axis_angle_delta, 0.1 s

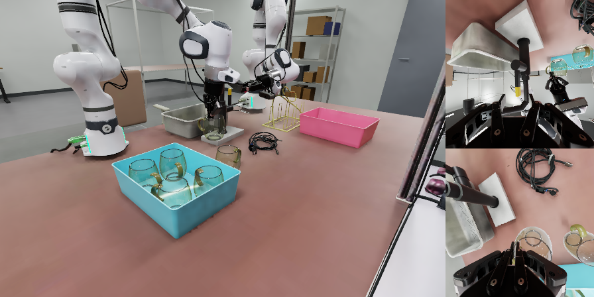R 303 -200 160, -24 6 -97, 93 -27 -24, 8. L 213 85 234, -39 -89 -23, 91 -41 2, 56. Camera 990 -823 429, -64 65 -40, 71 70 1

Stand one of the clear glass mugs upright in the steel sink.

right position: -2.1 0.8 3.5; rotation: -0.07 -0.03 1.00 6.8; gripper: 0.0
left rotation: 0.32 -0.73 -0.60 0.1; gripper: 5.6
